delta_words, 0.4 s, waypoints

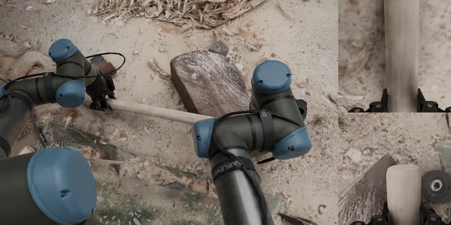R 282 780 260, 25 96 -8, -32 0 -95, 38. L -218 931 424, 26 96 -9, 31 0 95, 36. Camera 1001, 0 92 38, 100 0 0

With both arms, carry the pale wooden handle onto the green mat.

R up 24 near 11 tipaway 0 close 38 L left 1 up 23 near 11 tipaway 0 close 36
